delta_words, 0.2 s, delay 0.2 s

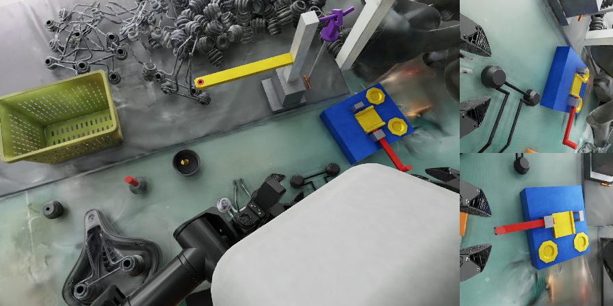R 487 764 173, -14 87 48, 95 -1 30, 39. L 176 858 162, 64 56 53, 69 -12 -71, 58. Camera 894, 0 96 29, 100 0 0

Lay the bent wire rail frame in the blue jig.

R right 0 open 1 L right 11 down 10 away 7 tipaway 0 close 1
